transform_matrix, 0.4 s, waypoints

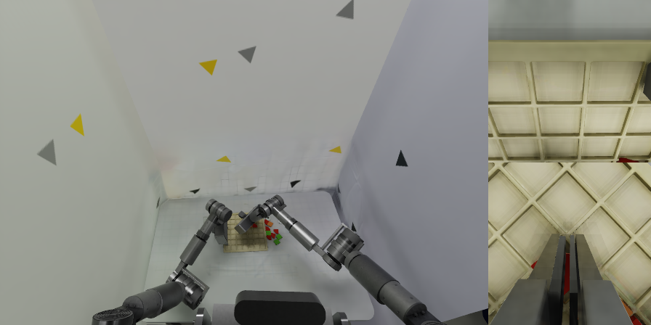R 579 96 23, 27 33 -90, 77 -63 0, 2. L 511 177 18, 2 -14 -99, 99 10 0, 80. Camera -55 51 1262, 64 3 -76, 4 -100 -1
right matrix: 0.571 0.774 0.273 0.579 0.701 -0.633 0.327 0.096 0.426 0.004 -0.905 0.023; gripper: 0.002
left matrix: -0.099 0.995 0.016 0.511 0.985 0.100 -0.138 0.177 -0.139 0.002 -0.990 0.018; gripper: 0.080

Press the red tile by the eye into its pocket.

right matrix: 0.572 0.774 0.271 0.580 0.704 -0.633 0.321 0.093 0.420 0.007 -0.907 0.034; gripper: 0.033
left matrix: -0.099 0.995 0.015 0.511 0.985 0.100 -0.139 0.177 -0.139 0.001 -0.990 0.018
